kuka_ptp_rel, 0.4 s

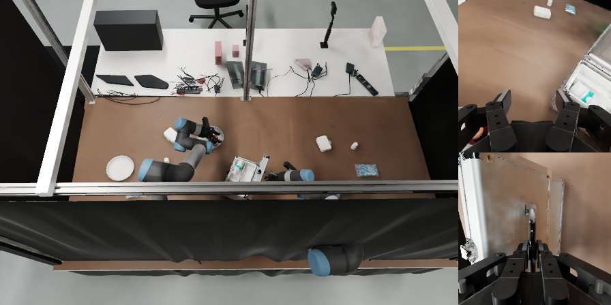R joints -173 -126 148 -135 -52 36, 247 -82 233, 24 65 -72, -25 -68 -69, 10. L joints -194 -76 114 -147 -139 48, 531 216 222, 2 -78 -62, -94 -22 25, 58. Camera -493 146 2055, 45 0 -89, 1 -100 0

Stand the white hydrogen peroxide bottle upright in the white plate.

R: GRIP(0.0)
L: PTP_REL {A1 -11.39, A2 -4.98, A3 4.95, A4 -1.06, A5 14.34, A6 -17.71}
L: GRIP(58.4)
